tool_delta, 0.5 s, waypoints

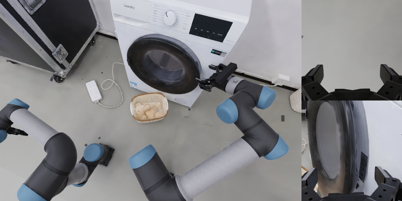R 265 588 420, -46 50 73, 71 -28 64, 85. L -828 905 186, 0 100 0, 99 0 -14, 85. Camera 1214, 0 91 42, 100 0 0

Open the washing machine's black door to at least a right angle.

R503502507501501499500 L487496502500500499500
